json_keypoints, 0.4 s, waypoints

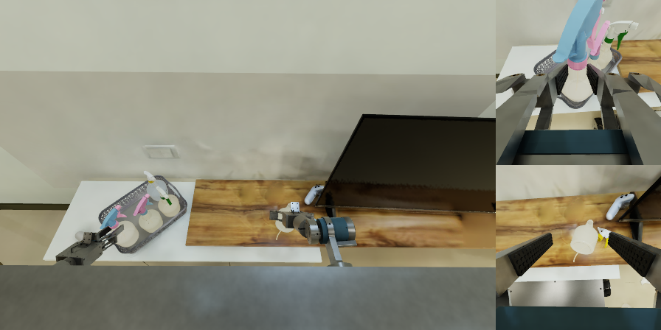R 443 -159 185, 52 -1 -85, -4 -100 -2, 92. L 378 491 186, 74 -6 -67, -6 -100 2, 34. Base. Camera 53 0 1040, 59 0 -81, 0 -100 0
{"right": {"points": [380.0, -158.1, 287.4, 445.1, -103.0, 186.0, 440.4, -215.2, 184.2]}, "left": {"points": [289.5, 498.3, 266.7, 376.5, 464.6, 186.6, 379.7, 518.3, 185.6]}, "base": [0.0, 0.0, 0.000]}

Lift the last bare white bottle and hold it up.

{"right": {"points": [396.9, -181.7, 277.3, 452.1, -116.1, 176.0, 417.7, -221.6, 152.5]}, "left": {"points": [358.0, 522.3, 269.9, 449.8, 519.0, 189.0, 438.3, 565.6, 188.3]}, "base": [0.0, 0.0, 0.002]}
